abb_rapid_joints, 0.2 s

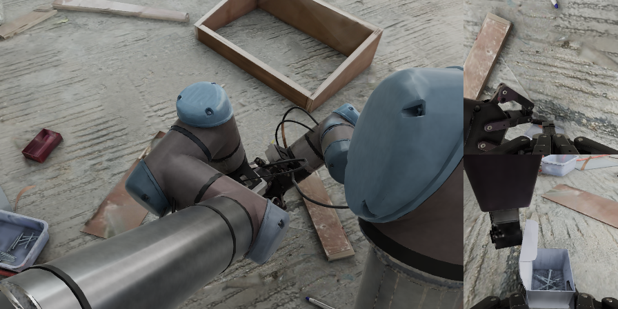R joints 78 -62 114 -117 -47 56, 498 -20 19, -18 72 -67, 97 24 0, 47. L joints 50 -81 121 -139 -97 -74, 457 -10 94, 5 -20 -98, -55 81 -19, 0. Camera 59 38 759, 62 -4 -78, -7 -100 0
T_ROB_R: MoveAbsJ [78.4,-62.3,114.2,-116.6,-47.3,55.8], vmax, fine, tool0;
T_ROB_R: g_MoveTo 46.8;
T_ROB_L: MoveAbsJ [50.2,-80.6,120.8,-139.3,-97.4,-73.6], vmax, fine, tool0;
T_ROB_L: g_MoveTo 0.4;

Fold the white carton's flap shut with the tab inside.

T_ROB_R: g_MoveTo 46.6;
T_ROB_L: MoveAbsJ [52.0,-78.1,118.8,-139.6,-97.7,-71.8], vmax, fine, tool0;
